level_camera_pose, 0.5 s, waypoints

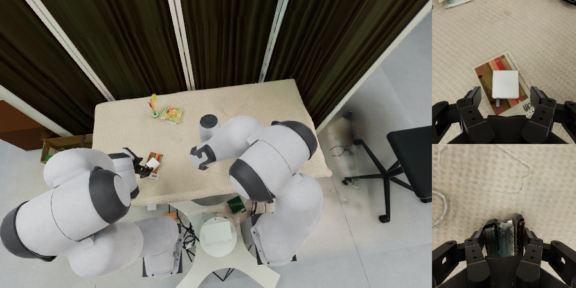R -39 1072 415, 0 100 1, -96 0 -28, 51. L -357 1028 333, 35 85 40, 75 0 -66, 68. Camera 1104, -1 92 39, 100 1 0
R490768354500600501404500472051 L411757333535585540575500434068

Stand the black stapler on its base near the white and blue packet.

R490759353500600500404500472011 L411757334535585539574500433068
